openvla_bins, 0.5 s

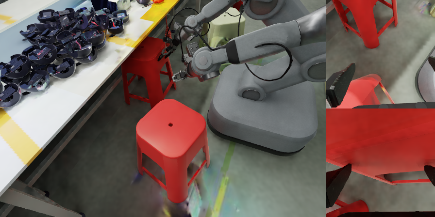R -10 -329 1214, -58 54 60, 45 -40 80, 100. L 104 -152 890, -13 4 99, 94 -31 14, 100. Camera 1132, -7 -62 -78

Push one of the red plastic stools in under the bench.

147 121 108 128 128 128 255 134 145 114 126 122 121 255
